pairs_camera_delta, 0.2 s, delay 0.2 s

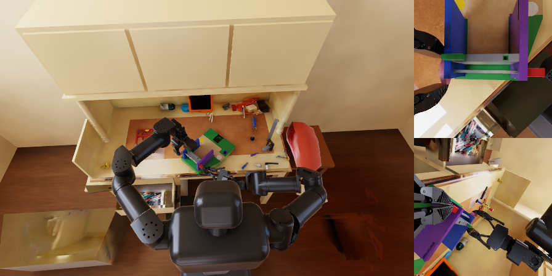R -11 179 1276, -86 -30 42, 34 -94 3, 0. L -151 76 1347, 2 55 83, -67 62 -40, 47. Camera 1249, -1 -55 -83

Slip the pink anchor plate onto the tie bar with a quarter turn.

R: position x=+0 y=+0 z=+0 | L: position x=+0 y=+0 z=+0 rotation rx=-0.2 ry=+0.1 rz=-0.2 grip=-38
